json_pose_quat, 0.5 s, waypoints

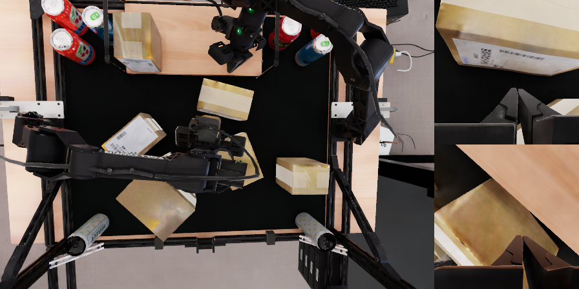R 170 -76 84, -58 25 -78, 42 -73 -54, 0. L 2 -35 95, 50 -26 -83, -17 -97 20, 0. Camera 6 6 751, -8 -7 -99, 0 -100 7
{"right": {"position": [0.170, -0.076, 0.084], "rotation": [0.221, -0.895, -0.297, 0.248], "gripper": 0.000}, "left": {"position": [0.002, -0.035, 0.095], "rotation": [0.119, 0.954, -0.054, 0.269], "gripper": 0.000}}

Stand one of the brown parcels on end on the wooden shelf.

{"right": {"position": [0.137, -0.073, 0.062], "rotation": [0.207, -0.891, -0.295, 0.277]}, "left": {"position": [0.029, -0.044, 0.060], "rotation": [0.116, 0.945, -0.034, 0.305]}}
